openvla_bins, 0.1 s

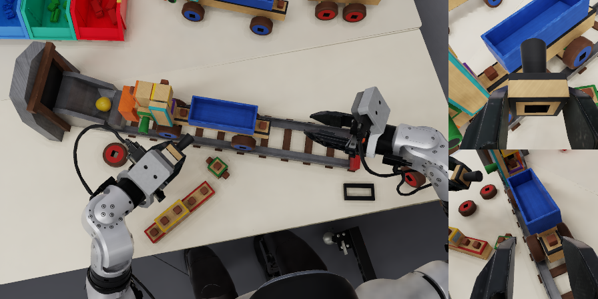R 149 -41 646, -88 -24 42, 43 -77 47, 31. L -88 5 684, 56 -57 61, 68 73 6, 31. Camera 822, 0 -23 -97

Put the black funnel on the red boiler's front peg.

127 129 128 124 122 125 93 133 126 123 137 128 131 0
